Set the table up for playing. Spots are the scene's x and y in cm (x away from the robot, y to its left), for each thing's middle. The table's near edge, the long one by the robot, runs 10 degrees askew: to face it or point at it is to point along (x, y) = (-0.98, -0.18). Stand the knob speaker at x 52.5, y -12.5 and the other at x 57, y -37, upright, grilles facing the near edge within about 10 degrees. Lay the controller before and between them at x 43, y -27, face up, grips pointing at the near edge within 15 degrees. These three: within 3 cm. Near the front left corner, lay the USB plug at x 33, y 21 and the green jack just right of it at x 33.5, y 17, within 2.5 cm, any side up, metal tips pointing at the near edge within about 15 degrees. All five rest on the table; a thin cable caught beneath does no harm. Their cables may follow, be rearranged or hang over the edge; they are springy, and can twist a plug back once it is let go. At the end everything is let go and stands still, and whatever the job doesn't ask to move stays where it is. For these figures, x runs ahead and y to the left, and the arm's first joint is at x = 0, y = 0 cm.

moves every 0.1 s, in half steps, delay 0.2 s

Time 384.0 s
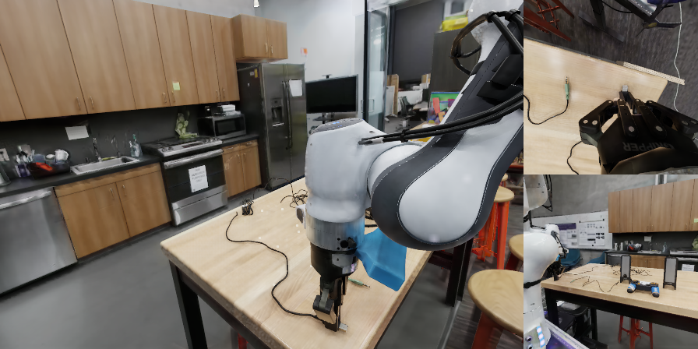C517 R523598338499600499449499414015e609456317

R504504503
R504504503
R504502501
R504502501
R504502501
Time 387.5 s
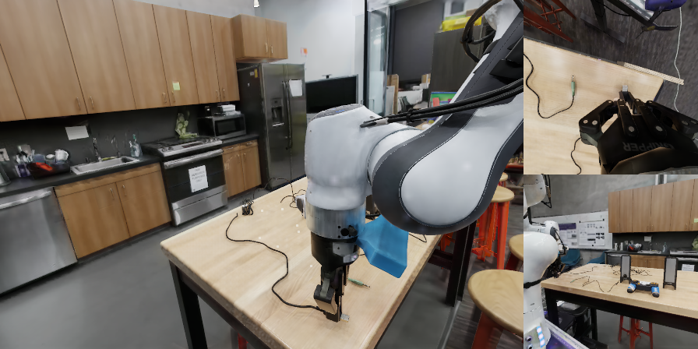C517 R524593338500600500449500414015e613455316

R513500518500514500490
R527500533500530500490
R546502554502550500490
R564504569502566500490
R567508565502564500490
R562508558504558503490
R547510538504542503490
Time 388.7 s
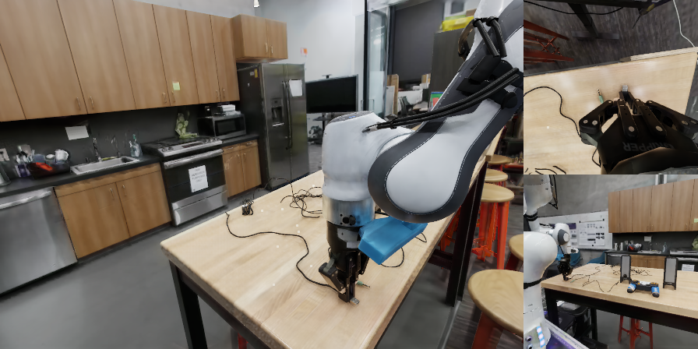C517 R534597352501600498418500442015e614455317

R510504502504506501516
R510504504504506501508
R510504504504506501500
R510504504504506501500
R508502501
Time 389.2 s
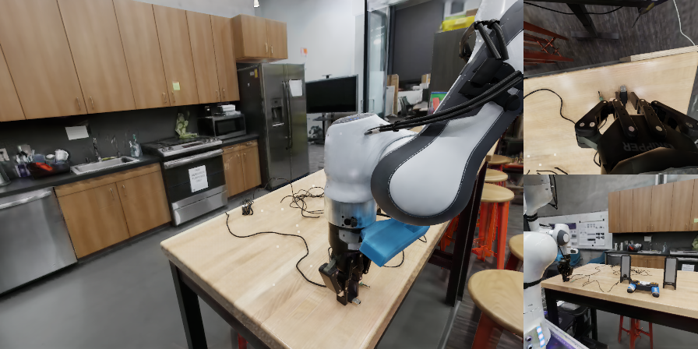C517 R534598352500600499418499443031e614455317

R508502501
R508502501
R508502501
R508502501
R508502501
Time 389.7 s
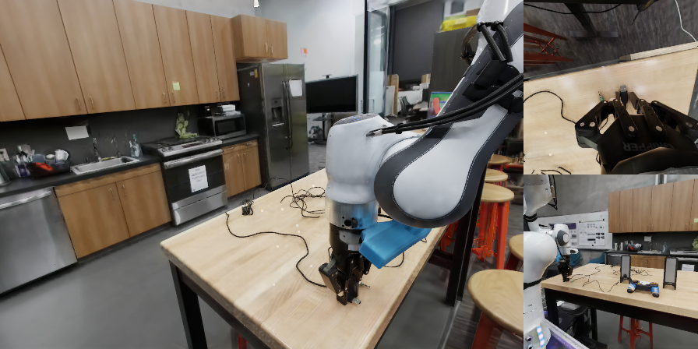C517 R534598352500600500416500445030e615455317

R508502499
R506502499
R506502499
R504502499
R504502499
R504502499
R504502499
R504502499
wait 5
R502490498
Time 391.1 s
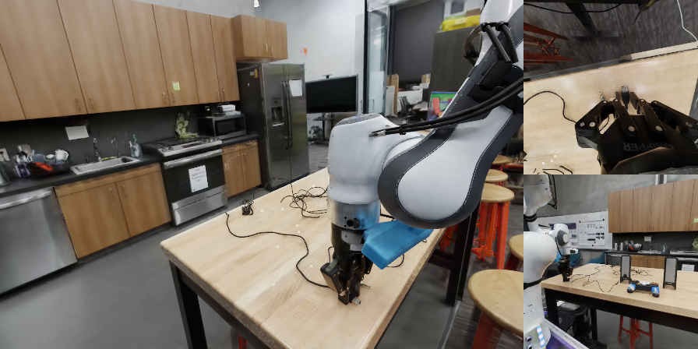C517 R535598352500600501416500445030e616455316

R502480498
R502452498
R500426500
R494394501
R488370502
R484372501
R484384501
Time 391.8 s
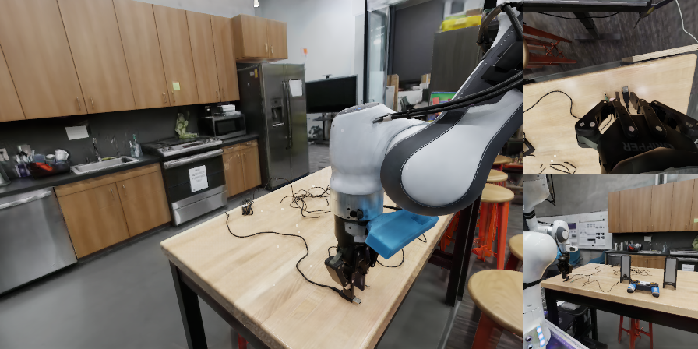C517 R538590352502600500416502445030e622455313

R484418498
R484446498
R483466495
R482474497
R482476497
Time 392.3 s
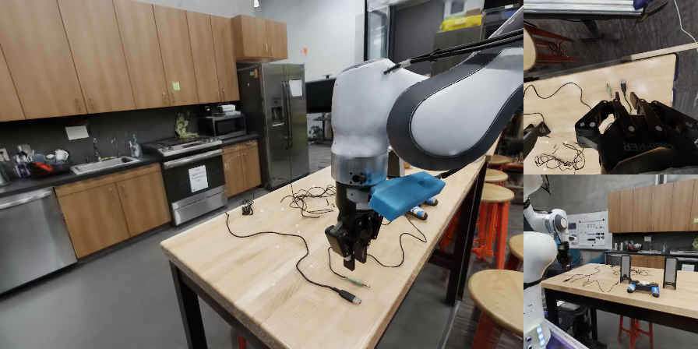C517 R538579353501600502416502446030e631455307

R480476497
R482478497
R486484496
R491490494
R497498495
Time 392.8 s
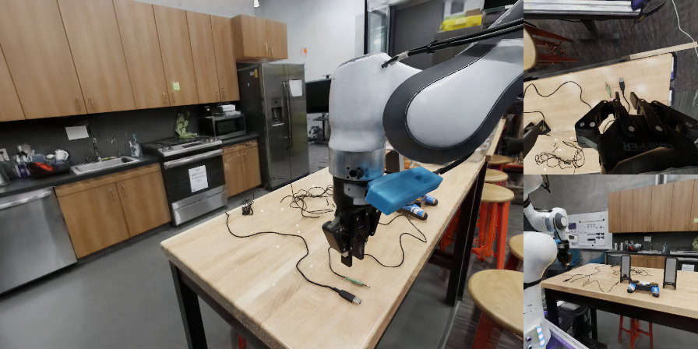C517 R536576353501600501416501446030e632455307

R499500496
R501502496
R501502496
hold
hold
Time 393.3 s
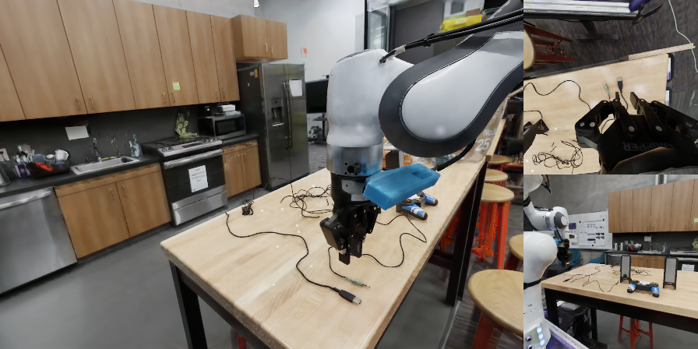C517 R535575352500600500416500445030e632455307

hold
hold
hold
hold
hold
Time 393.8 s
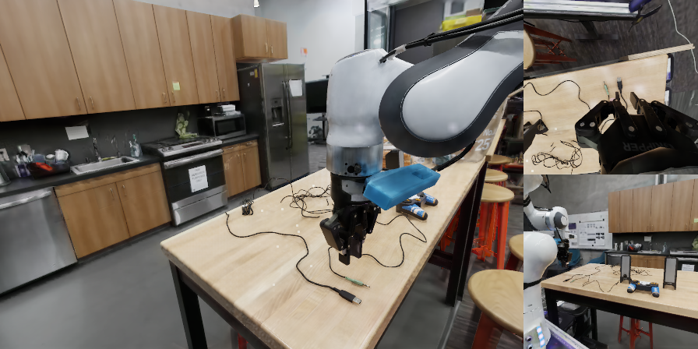C517 R535575352500600500417500445030e632455307

hold
hold
hold
hold
hold
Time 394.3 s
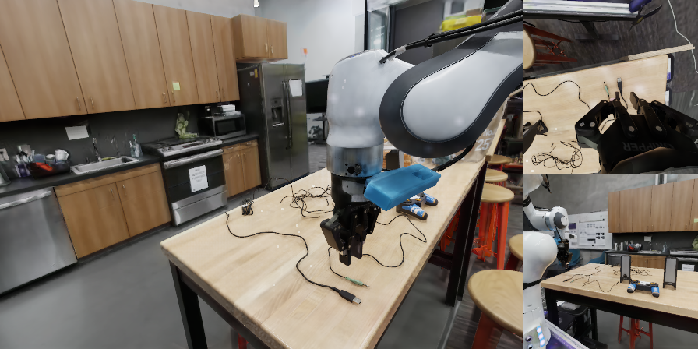C517 R536576352500600500417500445030e632455307

hold
hold
hold
hold
hold
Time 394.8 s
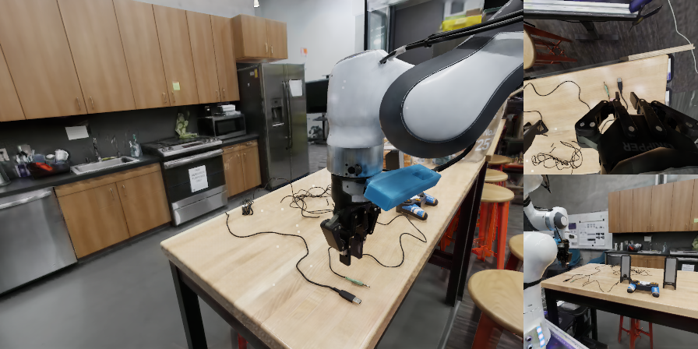C517 R536576352500600500417500445030e632455307

done
